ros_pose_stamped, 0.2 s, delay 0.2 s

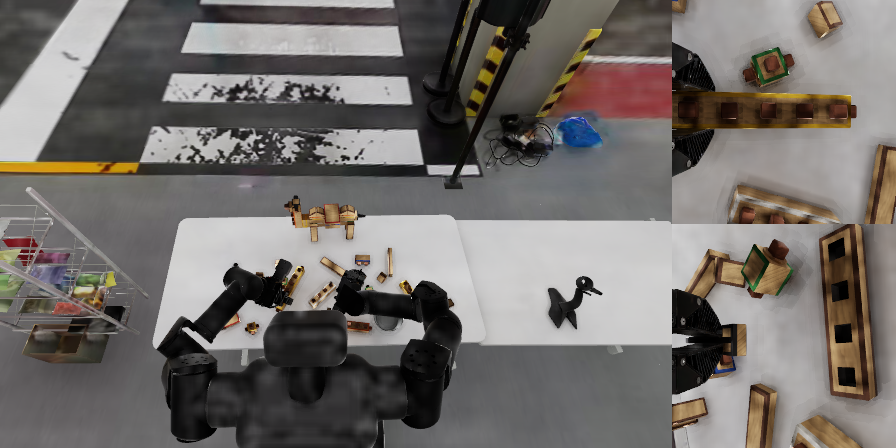R 509 -180 77, 57 -29 -77, 47 88 2, 5. L 427 125 48, 25 -16 -95, -47 -88 2, 31. Camera -94 -38 1429, 53 -4 -85, -4 -100 2
right_pose: {position: {x: 0.5091, y: -0.1796, z: 0.0774}, orientation: {x: 0.233, y: 0.912, z: -0.073, w: 0.330}}
right_gripper: {position: 0.0053}
left_pose: {position: {x: 0.4271, y: 0.1248, z: 0.0484}, orientation: {x: 0.959, y: -0.239, z: 0.144, w: 0.047}}
left_gripper: {position: 0.0313}

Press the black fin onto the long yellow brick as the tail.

right_pose: {position: {x: 0.4826, y: -0.1463, z: 0.1594}, orientation: {x: 0.406, y: 0.902, z: -0.005, w: 0.150}}
right_gripper: {position: 0.0000}
left_pose: {position: {x: 0.3968, y: 0.1164, z: 0.0724}, orientation: {x: 0.857, y: -0.428, z: 0.245, w: 0.151}}
left_gripper: {position: 0.0162}
